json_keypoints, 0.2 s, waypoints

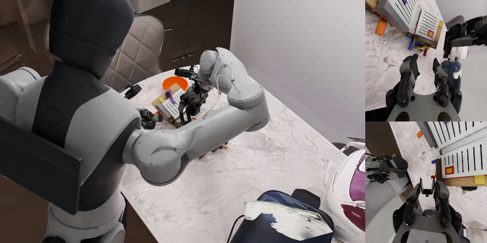R 417 -84 223, -22 38 -90, 72 -56 -42, 36. L 348 -3 192, 64 -57 -52, 1 -67 75, 33. Camera -613 -669 1398, 60 35 -72, 50 -87 0
{"right": {"points": [443.5, -129.9, 330.8, 396.9, -68.1, 234.9, 437.2, -99.6, 211.5]}, "left": {"points": [270.9, 65.0, 254.4, 348.0, -20.8, 212.0, 347.2, 14.5, 172.3]}}

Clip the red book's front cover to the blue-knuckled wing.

{"right": {"points": [446.7, -105.3, 317.8, 413.8, -47.1, 217.6, 427.5, -58.5, 208.5]}, "left": {"points": [278.5, 57.2, 246.3, 355.6, -28.7, 204.2, 354.6, 6.4, 164.2]}}
